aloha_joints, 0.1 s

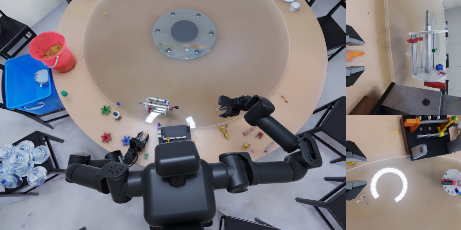R joints 15 -81 -13 -131 -25 44 63, 353 -309 244, 11 39 -91, 98 -20 3, 33. L joints -45 65 -121 -102 46 -38 36, 309 197 35, 78 -46 -42, -51 -86 -1, 37. Camera 10 4 1258, 33 -1 -94, -9 -100 -2
[-0.779, 1.142, -2.111, -1.783, 0.802, -0.662, 0.626, 0.34, 0.261, -1.422, -0.226, -2.278, -0.433, 0.765, 1.093, 0.30]

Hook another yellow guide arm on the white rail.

[-0.782, 1.235, -2.136, -1.868, 0.757, -0.649, 0.629, 0.36, 0.151, -1.579, -0.138, -2.390, -0.630, 0.956, 0.875, 0.32]
